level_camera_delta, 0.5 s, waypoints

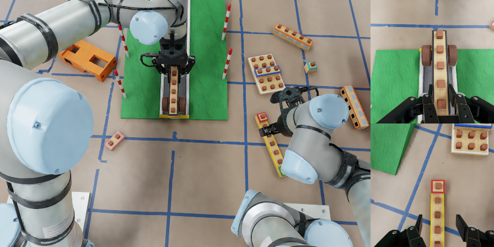R 293 829 332, -7 97 25, 96 0 28, 62. L -27 798 498, 0 96 -27, -100 0 2, 32. Camera 900, 1 92 39, 100 -1 0

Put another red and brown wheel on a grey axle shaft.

R501500501500499499501 L500512502500499501468
